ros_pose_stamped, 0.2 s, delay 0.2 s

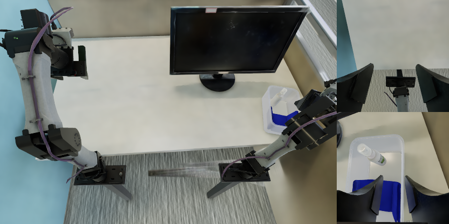R 279 -604 128, 85 -5 -52, -18 -96 -19, 44. L 280 360 331, 52 1 -85, 1 -100 0, 87. Camera -193 39 870, 51 -3 -86, -2 -100 2
right_pose: {position: {x: 0.2793, y: -0.6039, z: 0.1281}, orientation: {x: -0.862, y: 0.126, z: -0.489, w: 0.040}}
right_gripper: {position: 0.0443}
left_pose: {position: {x: 0.2796, y: 0.3602, z: 0.3314}, orientation: {x: -0.963, y: -0.006, z: -0.271, w: 0.001}}
left_gripper: {position: 0.0865}

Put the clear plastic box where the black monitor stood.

right_pose: {position: {x: 0.2879, y: -0.6131, z: 0.0825}, orientation: {x: -0.859, y: 0.130, z: -0.494, w: 0.015}}
right_gripper: {position: 0.0437}
left_pose: {position: {x: 0.2796, y: 0.3602, z: 0.3314}, orientation: {x: -0.963, y: -0.007, z: -0.270, w: 0.002}}
left_gripper: {position: 0.0870}
